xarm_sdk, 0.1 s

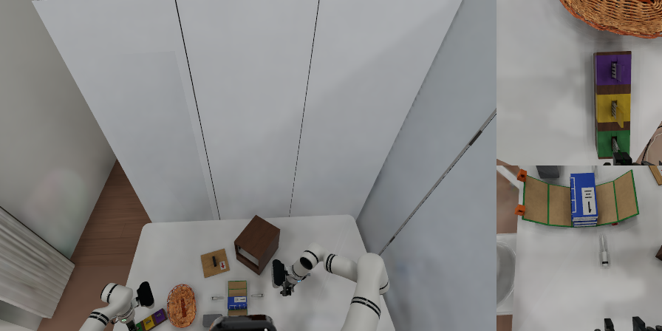R 320 -164 96, 1 24 -97, 100 0 0, 26. L 207 464 75, -9 15 -98, -87 -50 0, 2. Camera -48 -35 1271, 69 -1 -72, -4 -100 -3
right.set_servo_cartesian([320.3, -164.1, 95.9, 179.7, -13.8, 89.8])
right.set_gripper_position(365)
left.set_servo_cartesian([206.8, 464.3, 74.8, 179.8, 10.1, -60.2])
left.set_gripper_position(24)

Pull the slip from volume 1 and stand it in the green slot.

right.set_servo_cartesian([320.3, -164.2, 95.9, 179.7, -13.8, 89.8])
right.set_gripper_position(355)
left.set_servo_cartesian([206.8, 463.5, 68.8, 179.8, 10.1, -60.4])
left.set_gripper_position(0)
